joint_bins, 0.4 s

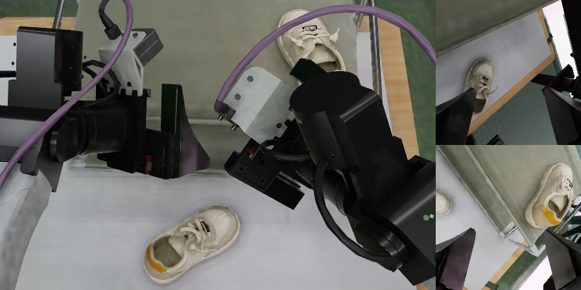R joints 39 71 75 -41 9 -28, 297 -44 283, 71 38 -60, 68 -57 45, 87. L joints -5 78 75 -53 39 -1, 288 97 244, 38 -67 -64, -41 -74 53, 86. Camera 2 28 864, 43 2 -90, 1 -100 -2

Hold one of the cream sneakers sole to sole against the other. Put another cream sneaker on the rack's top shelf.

120 151 168 98 139 177 254 126 109 105 126 116 170 255
